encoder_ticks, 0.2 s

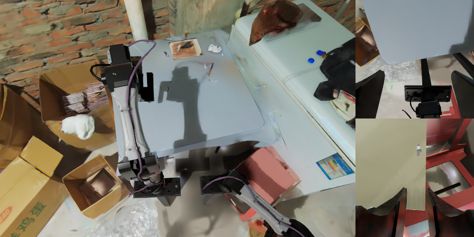R joints -137 180 88 -2 -65 -6, -107 -457 426, 64 -64 -42, -31 28 -91, 25. L joints 11 85 110 -87 4 10, 272 193 1010, 47 1 -88, -2 -100 -2, 87. Camera -160 48 1639, 48 -1 -88, -5 -100 -2
490,4100,3051,2025,1305,1982,25,2168,3014,3301,1054,2097,2165,87

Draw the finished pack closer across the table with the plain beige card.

501,4076,3036,2011,1225,1995,26,2168,3014,3301,1054,2097,2165,87
